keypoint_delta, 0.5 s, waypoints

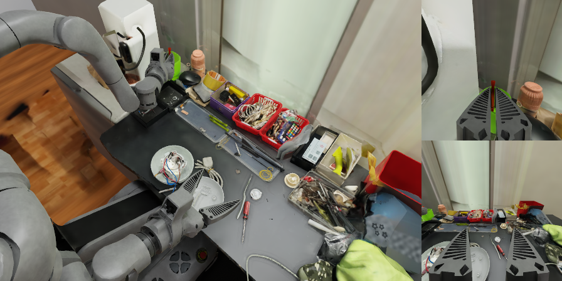R 27 715 331, 63 37 68, 74 -2 -67, 119. L -174 836 1007, 13 29 95, 99 0 -13, 10. Camera 955, 1 83 56, 100 -1 0

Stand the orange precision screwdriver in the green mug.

R500500500503500497497500503 L502502498492500501512500499
